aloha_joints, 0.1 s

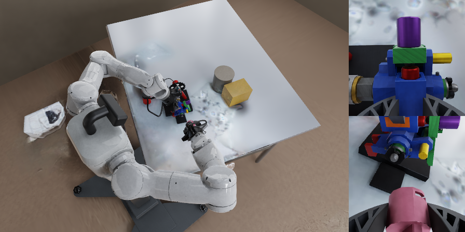R joints 23 -45 -61 -114 59 -10 -2, 409 -39 110, 35 73 -59, 92 -15 36, 38. L joints -153 39 162 -124 -133 42 73, 410 91 139, 42 -17 -89, -39 -92 -1, 25. Camera -6 -449 1199, 30 41 -86, 81 -59 0
[-2.674, 0.674, 2.820, -2.163, -2.323, 0.729, 1.279, 0.28, 0.405, -0.780, -1.071, -1.991, 1.021, -0.172, -0.043, 0.42]

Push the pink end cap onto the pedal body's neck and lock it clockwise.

[-2.674, 0.674, 2.820, -2.163, -2.323, 0.729, 1.279, 0.00, 0.377, -0.779, -1.048, -2.013, 1.075, -0.165, -0.076, 0.00]
